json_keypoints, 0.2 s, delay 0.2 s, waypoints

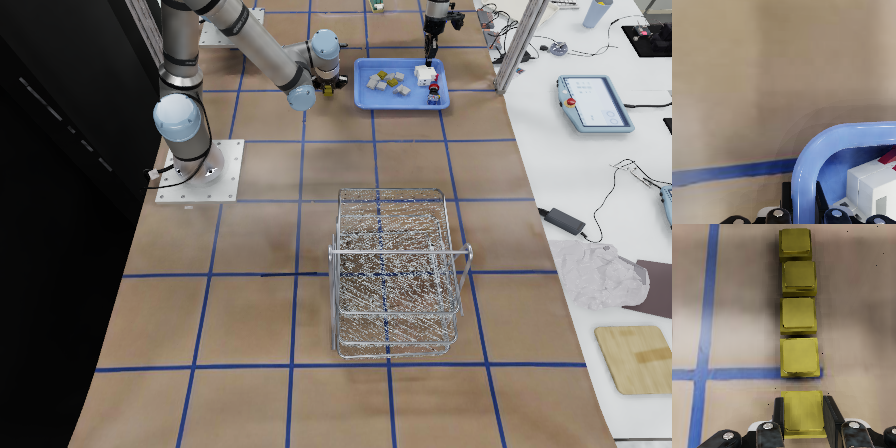R 397 -34 32, -1 43 -90, 100 0 -1, 30. L 775 122 20, -1 -26 -96, -2 -96 26, 16. Camera 430 -1127 988, 0 49 -87, 100 0 -1
{"right": {"points": [397.5, -85.9, 140.8, 371.9, -34.5, 32.6, 421.7, -34.4, 32.3]}, "left": {"points": [776.2, 153.3, 136.2, 774.8, 104.4, 25.1, 775.4, 139.3, 15.6]}}

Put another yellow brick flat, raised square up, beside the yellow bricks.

{"right": {"points": [397.3, -118.7, 107.4, 378.2, -34.3, 22.3, 415.4, -34.1, 22.3]}, "left": {"points": [776.7, 152.8, 136.1, 775.1, 112.3, 22.7, 775.5, 132.1, 17.5]}}
